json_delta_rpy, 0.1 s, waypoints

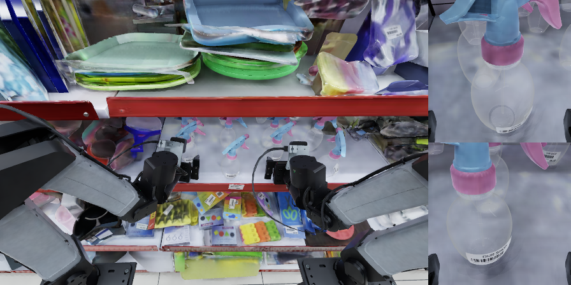R 308 -227 64, 94 -6 -35, -5 -100 3, 97. L 326 106 73, 92 -21 -33, -22 -98 -1, 98. Camera -78 11 546, 70 -1 -71, -2 -100 0

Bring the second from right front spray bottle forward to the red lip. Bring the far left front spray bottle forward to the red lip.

{"right": {"position": {"x": 30.3, "y": 13.3, "z": -6.0}, "rotation": {"roll": 0.9, "pitch": -0.2, "yaw": 3.1}, "grip": 1.00}, "left": {"position": {"x": 21.8, "y": -8.5, "z": -14.0}, "rotation": {"roll": 0.6, "pitch": 0.2, "yaw": -1.1}}}
